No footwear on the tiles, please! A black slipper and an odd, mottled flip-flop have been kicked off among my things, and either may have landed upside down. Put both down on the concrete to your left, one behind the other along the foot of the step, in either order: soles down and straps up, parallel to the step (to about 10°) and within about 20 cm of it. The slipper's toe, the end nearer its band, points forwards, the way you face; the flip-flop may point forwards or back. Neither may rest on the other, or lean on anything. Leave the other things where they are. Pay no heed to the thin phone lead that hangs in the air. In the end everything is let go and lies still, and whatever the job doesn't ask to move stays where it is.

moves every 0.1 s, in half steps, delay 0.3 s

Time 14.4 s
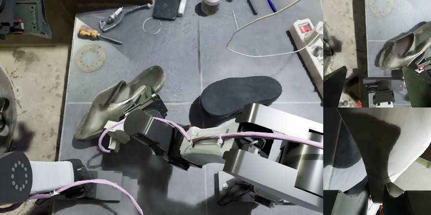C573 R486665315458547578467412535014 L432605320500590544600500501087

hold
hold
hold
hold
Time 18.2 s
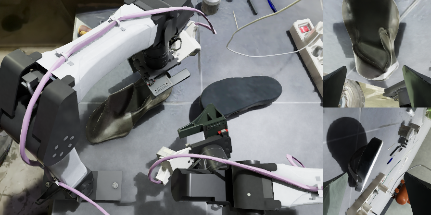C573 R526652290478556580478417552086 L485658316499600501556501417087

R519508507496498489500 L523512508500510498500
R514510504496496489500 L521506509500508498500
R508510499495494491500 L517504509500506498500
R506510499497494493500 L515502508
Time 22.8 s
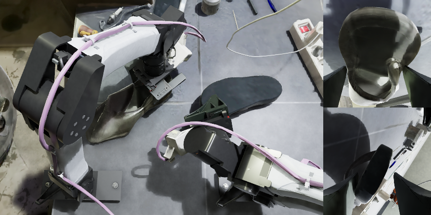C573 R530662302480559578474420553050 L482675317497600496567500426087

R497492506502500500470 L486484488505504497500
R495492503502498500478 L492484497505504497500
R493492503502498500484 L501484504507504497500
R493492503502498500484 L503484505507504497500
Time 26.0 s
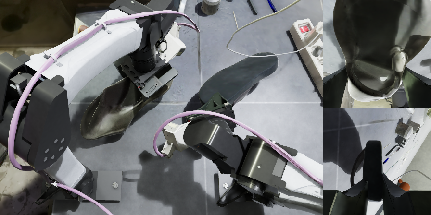C573 R529651303480559578474420553015 L478661314498600499567501426081

R493476503492504513490 L456494487
R485464504487506520490 L431492479498498502490
R479462503482504525490 L416488466
R478464500477504529490 L413484464498502500490
R478482498480500521490 L436486469
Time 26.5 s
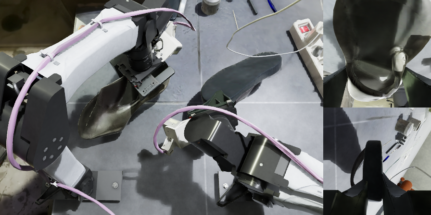C573 R530648304482559578477420555015 L474661314498600498568500427081

R474484496480500523490 L436492467500504500490
R477484494478500523490 L431496463500502502490
R476472496477502527490 L416494456
R474480496482500523490 L439494466
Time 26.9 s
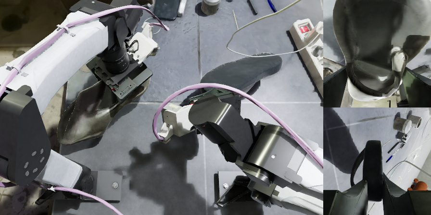C573 R529640305479562576490422561015 L462658311498600497570499428081

R475484494480500523490 L437496463499502504490
R477484492478502523490 L429500460499500504490
R477476494477504529490 L414500454499496506490
R476482496482500525490 L439500464
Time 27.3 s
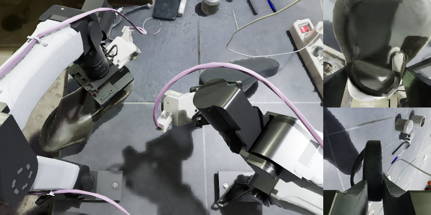C573 R528635306476565572502426567015 L451657307498600497571499430081

R477486494480500525490 L439502462501500506490
R475486492478502525490 L432504455499498508490
R473480494477504529490 L418504446501492508490
R473484494482500525490 L440502458501498508490
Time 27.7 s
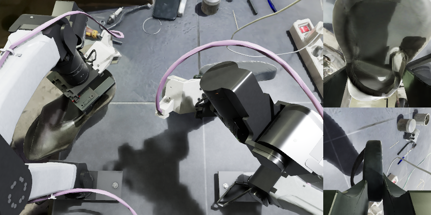C573 R528630307473567569513431572015 L440656303498600497575499433081

R475488492482500525490 L441504454498496510490
R475488492478502525490 L436508447498494510490
R473484494477504529490 L425510435498488510490
R471488493482500525490 L445508451498494510490
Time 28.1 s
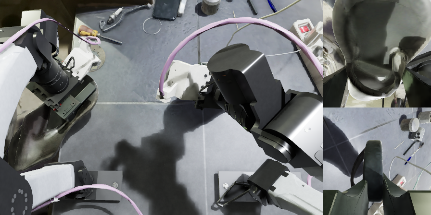C573 R527626307469568566524438575015 L430656297497600498579501438081

R471492491479500527490 L447510451498494510490
R473492492477502527490 L443516442499490508490
R471488493475504530490 L432518432498484510490
R471492491480500525490 L451512452498490510490
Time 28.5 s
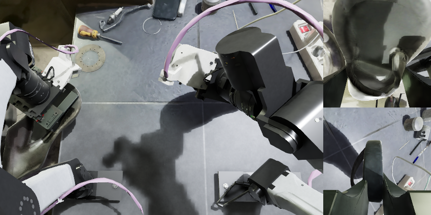C573 R526623308466569564535446577015 L420656290495600498584503445081

R469494491479500527490 L453514450498490510490
R471494491477502527490 L448518443500486510490
R471492493475504530490 L438522431500480510490
R469494491478500525490 L460518447498488510490
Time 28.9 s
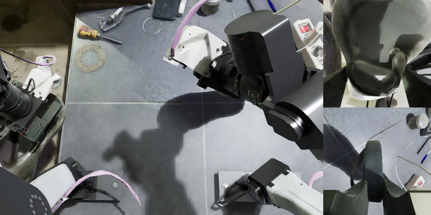C573 R526620309464570561545456578015 L411658283494600497589504455081

R467496491475502528490 L462518445498490510490
R467496491471504532490 L459520439500486510490
R469496491473504530490 L463518443501486508490
R463498492468506535490 L471538451499492508490
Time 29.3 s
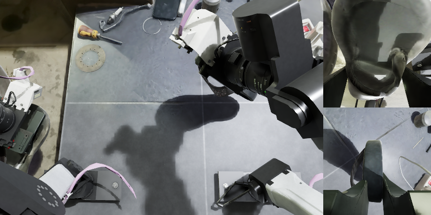C573 R525619309461571558554466577015 L402660275491600499594508467081

R461500492463508539490 L474558457498496510490
R459504493459510540490 L488580464497502508490
R457508489457508542490 L502592474493508503490
R459504487466502535490 L511570482492508499490
